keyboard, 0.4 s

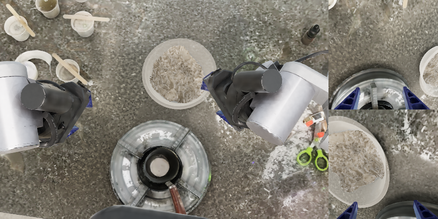R 104 920 262, -25 91 32, 55 41 -73, 63. L -166 861 211, 14 97 22, 54 -26 80, 51. Camera 1048, 0 97 25, 100 0 0

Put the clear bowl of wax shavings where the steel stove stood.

R> d3 r14 s3 z9
